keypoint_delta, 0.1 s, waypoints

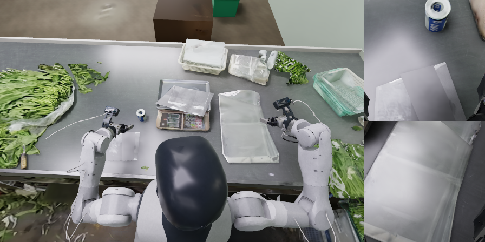R 457 833 532, -29 58 76, 93 -2 37, 126. L -331 941 549, 23 59 78, 96 -2 -27, 126. Camera 1100, 0 86 51, 100 0 0

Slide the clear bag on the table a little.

R493502504512499506487500496 L497502499479500504527505490
